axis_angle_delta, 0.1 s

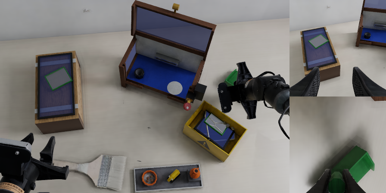R 428 -309 55, 43 0 -90, 90 7 42, 15. L 257 225 280, 85 -24 -47, -29 -96 -2, 42. Camera 4 33 950, 44 -6 -89, -13 -99 0

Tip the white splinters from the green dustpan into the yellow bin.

right position: 0.3 -0.5 -0.7; rotation: -0.56 -0.78 0.28 1.8; gripper: 0.0
left position: 0.0 0.0 0.0; rotation: 0.31 0.62 -0.72 0.1; gripper: 4.2
